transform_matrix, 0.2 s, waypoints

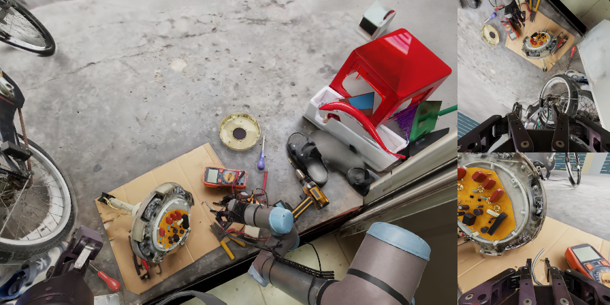R 553 36 99, 46 64 -61, 82 -57 2, 26. L 393 270 719, 62 26 -74, -64 72 -27, 57. Camera 302 50 1138, 41 -11 -91, -26 -97 0
right matrix: 0.337 0.823 0.458 0.553 0.514 -0.568 0.643 0.036 0.789 0.019 -0.614 0.099; gripper: 0.026
left matrix: -0.460 -0.641 0.615 0.393 -0.645 0.717 0.265 0.270 -0.611 -0.275 -0.743 0.719; gripper: 0.057

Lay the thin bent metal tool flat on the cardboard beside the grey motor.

right matrix: 0.339 0.823 0.455 0.559 0.515 -0.567 0.643 0.043 0.787 0.016 -0.616 0.081; gripper: 0.000
left matrix: -0.460 -0.641 0.615 0.393 -0.645 0.717 0.265 0.270 -0.610 -0.275 -0.743 0.719
